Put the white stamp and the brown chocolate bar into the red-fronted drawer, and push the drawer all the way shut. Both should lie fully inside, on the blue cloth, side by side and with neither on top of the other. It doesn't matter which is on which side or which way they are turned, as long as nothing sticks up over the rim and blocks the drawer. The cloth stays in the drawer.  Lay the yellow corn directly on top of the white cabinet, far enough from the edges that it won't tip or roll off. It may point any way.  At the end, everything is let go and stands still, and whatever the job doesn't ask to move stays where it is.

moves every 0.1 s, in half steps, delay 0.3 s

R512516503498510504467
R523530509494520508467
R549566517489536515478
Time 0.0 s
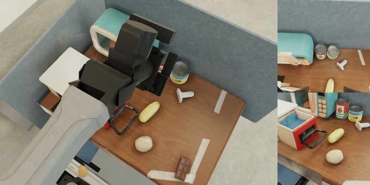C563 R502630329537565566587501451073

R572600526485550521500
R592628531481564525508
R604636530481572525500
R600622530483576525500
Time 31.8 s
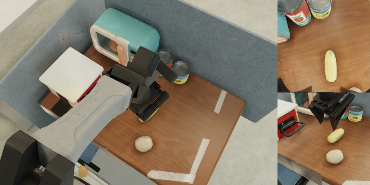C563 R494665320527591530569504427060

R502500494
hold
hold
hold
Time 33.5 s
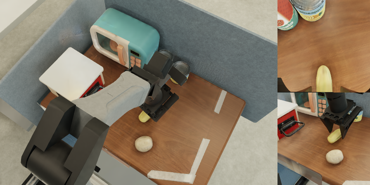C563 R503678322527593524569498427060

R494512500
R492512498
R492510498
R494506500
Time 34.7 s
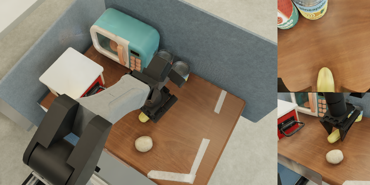C563 R503681323527593526569500428060

R500498498500500500470
R500498498500500500471
R500498498500500500471
R500476498500500500471
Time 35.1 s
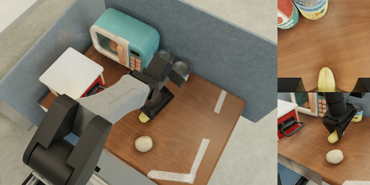C563 R503681323527593526569500428030

R500456498
R492406502
R489356511
R456328529
R420326535
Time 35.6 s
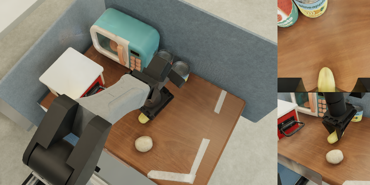C563 R502680322525594524569500428030

R364376536
R335424529488508505490
R327470526486514505490
R332488532488518503490
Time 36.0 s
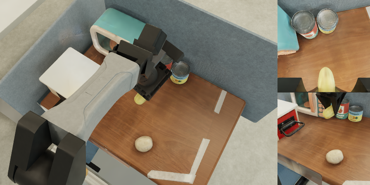C563 R496655331527591532572503431030

R348500541490522501490
R360502548494522498490
R382502547498522496490
R400500542500522496490
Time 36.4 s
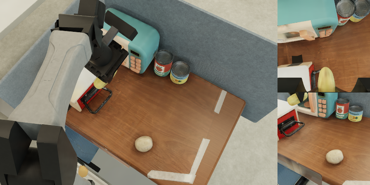C563 R467648338524592530576502435030

R433514528500520494490
R459528518500516494490
R488536507500514494490
R500538506500512494490
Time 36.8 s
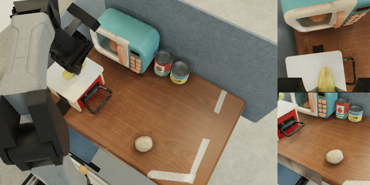C563 R445649346524593527574501433030

R502530506502508496490
R503518510504506496490
R501510512504506496490
R501506512504506496490
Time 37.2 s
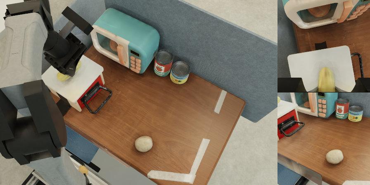C563 R441654347526593525571499430030

R503506510504506496490
R503506510502504496490
R502506508
R500504504
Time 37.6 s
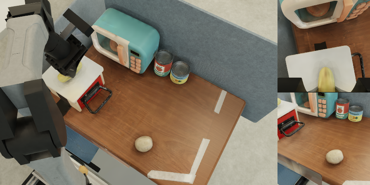C563 R441655347527593525570499429030

hold
hold
R500500504500500500540
R500500504500500500540
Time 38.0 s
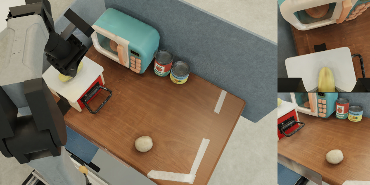C563 R442655348528593525569498428030

R498500502500500500540
R498494502502500502522
R496476504
R496460504
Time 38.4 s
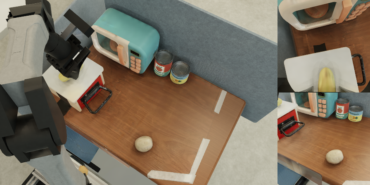C563 R442656348529593524569497428061

R498430494
R503414478
R507422452494500500500
R512438429490500501500
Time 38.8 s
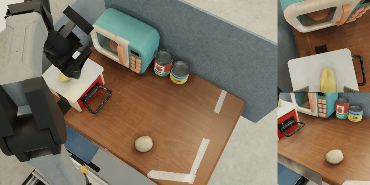C563 R442653350529592527569499428073

R514456421488500499500
R512458427492500500500
R509468443
R506480458
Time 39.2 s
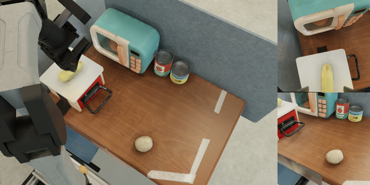C563 R442643348529592528569500427073

R504490468
R502494472
R503494474
R503494474
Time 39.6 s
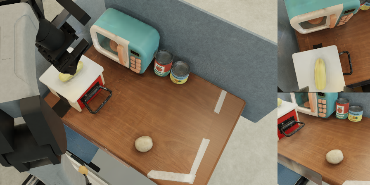C563 R443639343529592527569500427073

R503494478
R501492484
R498494492
R498498498
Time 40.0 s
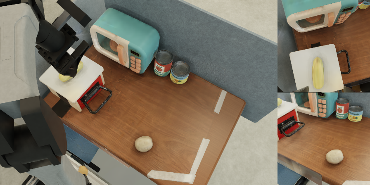C563 R443639341529592525569498427073

hold
R498504502
hold
hold
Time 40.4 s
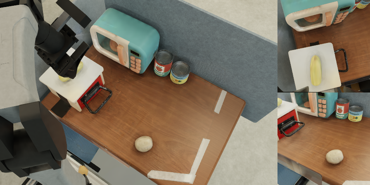C563 R444638340529592526569499427073

hold
hold
hold
hold
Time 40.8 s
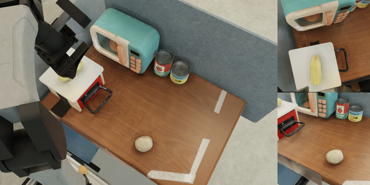C563 R443638340528592525569499427073

hold
hold
hold
hold
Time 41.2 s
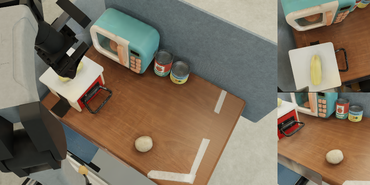C563 R443638340528592525569499427073

hold
hold
hold
hold
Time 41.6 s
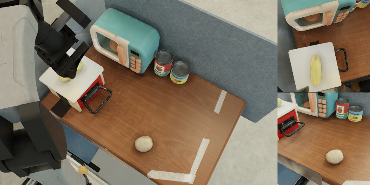C563 R443638340528592525569499427073

done
